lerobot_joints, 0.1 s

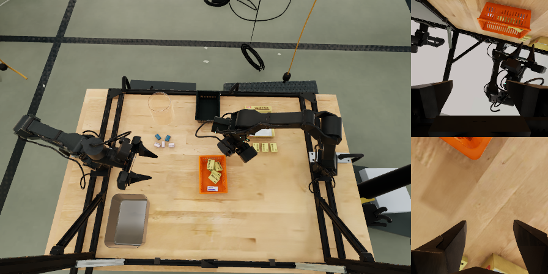R joints -11 113 86 -61 3 -48, 82 -93 70, 7 3 -100, 80 59 7, 41. L joints -20 20 14 -6 -11 -17, -57 211 200, -15 -97 -21, 96 -10 -25, 80. Camera -295 25 1009, 40 0 -92, 2 -100 0
{"right_j1.pos": -11.2, "right_j2.pos": 112.8, "right_j3.pos": 86.2, "right_j4.pos": -61.2, "right_j5.pos": 2.7, "right_j6.pos": -47.7, "right_grip.pos": 51, "left_j1.pos": -19.5, "left_j2.pos": 20.4, "left_j3.pos": 14.1, "left_j4.pos": -6.2, "left_j5.pos": -11.0, "left_j6.pos": -17.4, "left_grip.pos": 100}

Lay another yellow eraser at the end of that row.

{"right_j1.pos": -6.7, "right_j2.pos": 120.2, "right_j3.pos": 99.4, "right_j4.pos": -67.6, "right_j5.pos": 5.2, "right_j6.pos": -57.8, "right_grip.pos": 51, "left_j1.pos": -19.5, "left_j2.pos": 20.4, "left_j3.pos": 14.1, "left_j4.pos": -6.2, "left_j5.pos": -11.0, "left_j6.pos": -17.4, "left_grip.pos": 100}
